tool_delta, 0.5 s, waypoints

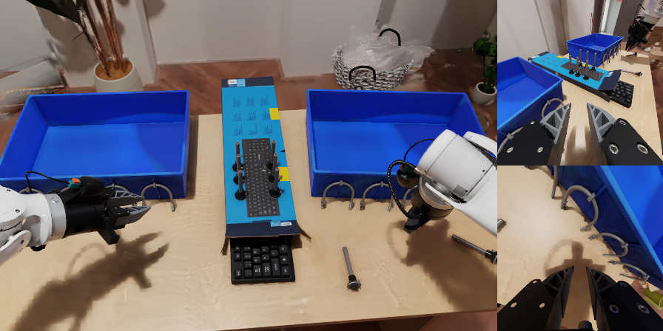R 361 716 428, 15 96 23, 69 -26 68, 23. L -206 645 418, 69 52 50, 59 0 -80, 22. Camera 796, 0 78 62, 100 0 0

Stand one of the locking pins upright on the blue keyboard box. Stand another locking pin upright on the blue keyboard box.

R411553529500451485501 L500500500500500500501
